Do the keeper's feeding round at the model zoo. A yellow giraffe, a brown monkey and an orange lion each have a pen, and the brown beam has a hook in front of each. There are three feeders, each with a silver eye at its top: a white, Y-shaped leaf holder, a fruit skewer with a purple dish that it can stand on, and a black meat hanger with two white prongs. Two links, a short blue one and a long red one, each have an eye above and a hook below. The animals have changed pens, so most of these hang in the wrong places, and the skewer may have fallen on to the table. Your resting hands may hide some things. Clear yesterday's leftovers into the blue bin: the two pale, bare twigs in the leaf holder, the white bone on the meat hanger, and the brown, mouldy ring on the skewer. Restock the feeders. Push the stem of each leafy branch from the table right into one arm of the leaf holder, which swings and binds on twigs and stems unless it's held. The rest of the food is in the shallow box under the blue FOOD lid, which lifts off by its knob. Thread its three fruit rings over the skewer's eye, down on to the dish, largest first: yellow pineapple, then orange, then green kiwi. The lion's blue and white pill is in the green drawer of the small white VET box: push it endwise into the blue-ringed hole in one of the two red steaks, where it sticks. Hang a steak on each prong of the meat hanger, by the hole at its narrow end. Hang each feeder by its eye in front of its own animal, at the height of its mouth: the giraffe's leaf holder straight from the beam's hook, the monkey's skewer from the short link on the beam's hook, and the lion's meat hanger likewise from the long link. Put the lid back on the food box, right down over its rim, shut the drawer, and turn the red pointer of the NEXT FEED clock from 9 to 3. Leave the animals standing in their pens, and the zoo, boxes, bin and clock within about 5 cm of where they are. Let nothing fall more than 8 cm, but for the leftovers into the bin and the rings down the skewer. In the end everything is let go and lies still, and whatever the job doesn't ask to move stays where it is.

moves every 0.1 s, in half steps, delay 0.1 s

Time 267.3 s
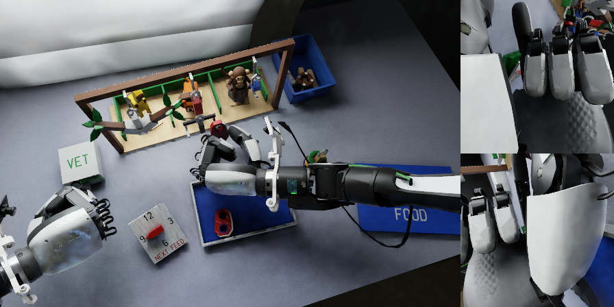C568 R492645321471550582594500533033 L429638284483587547595502532029

R492504509
R494504511
R494502509
R497506506
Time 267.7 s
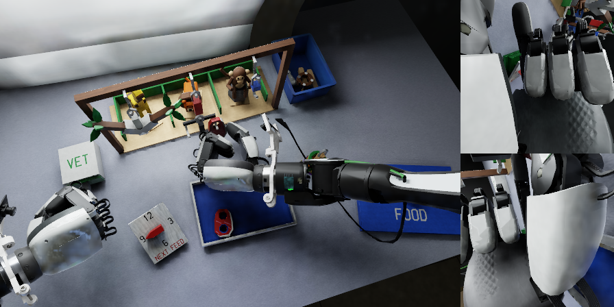C568 R492646322471550582594500533033 L429638284483587547595502532029

R498510502
R498510500
R498506498
R500504498
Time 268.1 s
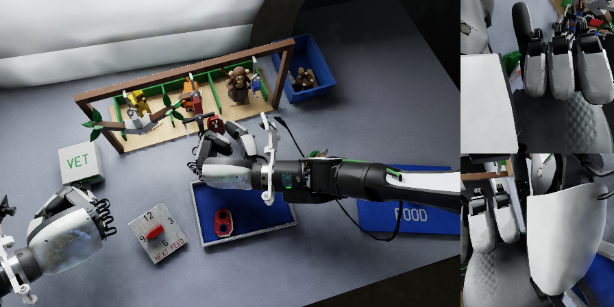C568 R491647323471549582594501533033 L429638284483587547595502532029

hold
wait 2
R500502498498500500519
R500502498498500500519
R500500500500500500512
